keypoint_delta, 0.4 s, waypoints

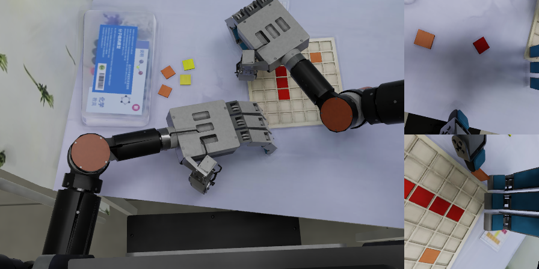R 100 878 451, 6 100 3, -1 3 -100, 11, tips -100 -69 133, -90 -97 126, -59 -104 114, -34 -119 109. L 31 873 187, -15 98 -13, 66 19 73, 142, tips -105 37 147, -155 202 129, -125 219 128, -94 234 127. Camera 907, 0 96 28, 100 0 0

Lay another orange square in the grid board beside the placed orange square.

R474480499548493495548493504t500500500i500500500m500500500r500500500 L500500500503501503497499497i501499501m500499500r500500500
